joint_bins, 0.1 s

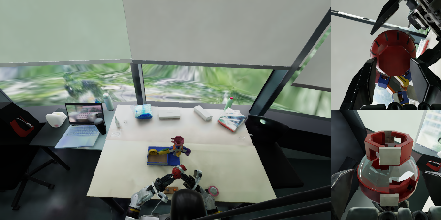R joints -8 -17 11 -14 93 35 30, 251 6 188, 44 76 48, 50 23 -83, 79. L joints 0 32 0 -18 36 -49 -7, 230 40 184, 48 -83 27, -1 -31 -95, 36. Camera -73 66 1016, 70 4 -71, 6 -100 0

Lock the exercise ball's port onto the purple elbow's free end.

128 128 128 128 128 128 128 123 128 128 128 128 128 128 128 0
